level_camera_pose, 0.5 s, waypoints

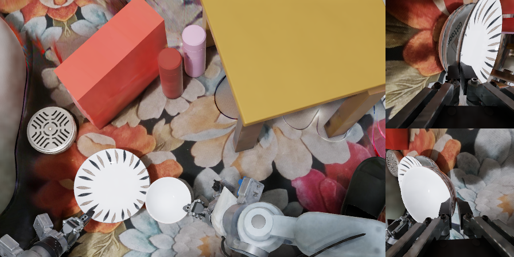R -14 1180 139, -50 84 21, 78 54 -32, 11. L -261 1247 134, 42 69 59, 40 -72 56, 4. Camera 1332, 0 96 28, 100 0 0
R497795285450584521578554468011 L435812284542569559540428556004

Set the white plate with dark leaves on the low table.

R497795285450584521578554468000 L435811284542568559540427556000
